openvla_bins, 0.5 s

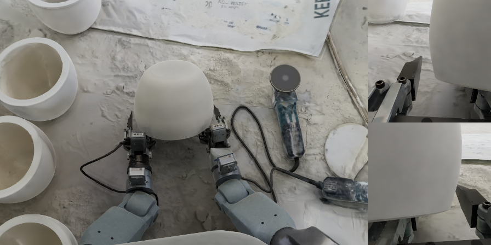R 64 -48 1228, -23 -84 49, 97 -23 7, 42. L -133 -26 1216, -6 -87 49, 100 -5 3, 42. Camera 1201, 0 -33 -94

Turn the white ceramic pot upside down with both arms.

130 140 119 122 128 126 107 131 139 119 121 130 131 107
